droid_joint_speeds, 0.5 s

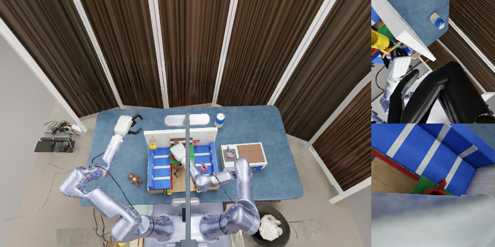R joints 67 -104 33 -105 -18 69 -85, 404 59 161, 2 40 -92, 82 52 25, 37, tips -19 91 126, -33 121 145, -31 77 88, -46 80 76, -61 81 63. L joints -50 -52 0 -92 70 74 -28, 504 232 377, 20 -87 -45, 78 -13 61, 48, tips 21 89 121, 42 130 141, 32 81 73, 48 82 65, 64 82 55. Camera -92 9 1389, 51 -2 -86, -3 -100 0

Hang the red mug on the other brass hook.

[0.03, 0.08, 0.06, -0.11, 0.09, 0.06, -0.04, 1.00, 0.000, 0.000, 0.000, 0.000, 0.000, 0.000, 0.000, 0.000, 0.000, 0.000, 0.000, 0.000, 0.000, 0.000, 0.000, 0.00, 0.00, 0.00, 0.00, 0.00, 0.00, 0.00, 0.48, 0.000, 0.000, 0.000, 0.000, 0.000, 0.000, 0.000, 0.000, 0.000, 0.000, 0.000, 0.000, 0.000, 0.000, 0.000]
